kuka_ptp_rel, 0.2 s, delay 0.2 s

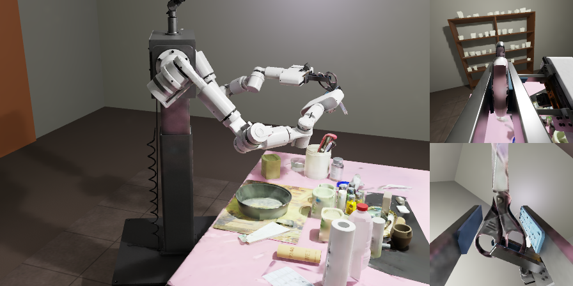R joints -47 75 51 -62 142 32 44, 660 -78 408, 55 82 17, -65 55 -52, 48. L joints -121 -107 145 -83 35 35 -39, 636 -58 458, 81 -59 2, -58 -80 -12, 9. Torso joints 154. Base. Camera 37 -2029 905, 6 94 -34, 100 -7 0

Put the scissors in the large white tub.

R: PTP_REL {A1 -0.05, A2 0.10, A3 0.15, A4 0.24, A5 0.10, A6 -0.07, A7 -0.02}
R: GRIP(78.5)
L: GRIP(0.0)
